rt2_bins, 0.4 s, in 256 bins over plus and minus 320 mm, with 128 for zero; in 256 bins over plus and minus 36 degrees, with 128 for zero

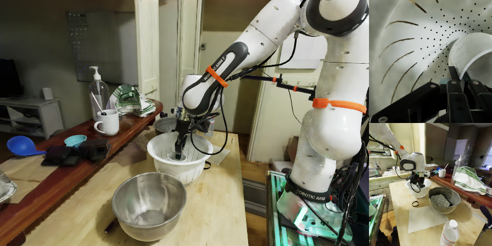R 481 19 89, 8 15 -98, -18 97 14, 7. Camera 212 636 512, 35 -86 -37, -92 -39 4

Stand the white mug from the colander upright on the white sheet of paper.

0 127 127 157 118 135 124 255
